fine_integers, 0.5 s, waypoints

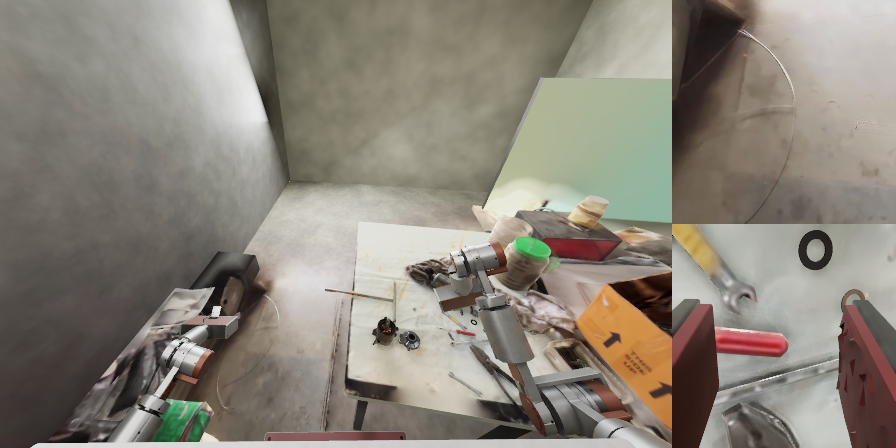R 487 -437 112, 12 -43 -89, -1 -90 44, 28. L 549 421 -15, 75 1 -66, -1 -100 -3, 84. Base. Camera 58 -2 801, 80 0 -61, -1 -100 0
48736,-43724,11233,26858,243,1678,2755,54944,42059,-1516,-28450,312,-12872,8400,0,0,0

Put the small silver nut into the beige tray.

56377,-31830,11227,30823,-816,3200,2764,54947,42058,-1511,-28463,299,-12866,8400,1,1,5
